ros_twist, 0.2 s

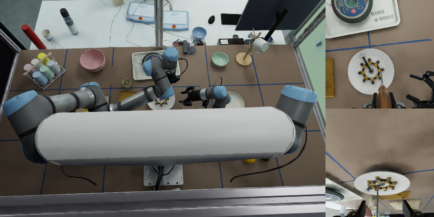R 436 -145 142, 21 73 -65, -96 27 0, 69. L 479 -52 274, 0 0 -100, -11 -99 0, 25. Camera -165 23 1438, 37 -2 -93, -4 -100 1

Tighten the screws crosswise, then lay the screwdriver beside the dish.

right_twist: {linear: {x: 0.000, y: 0.000, z: 0.000}, angular: {x: 0.00, y: 0.00, z: 0.00}}
right_gripper: {position: 0.070}
left_twist: {linear: {x: 0.002, y: 0.002, z: 0.000}, angular: {x: 0.00, y: 0.00, z: -0.01}}
left_gripper: {position: 0.000}
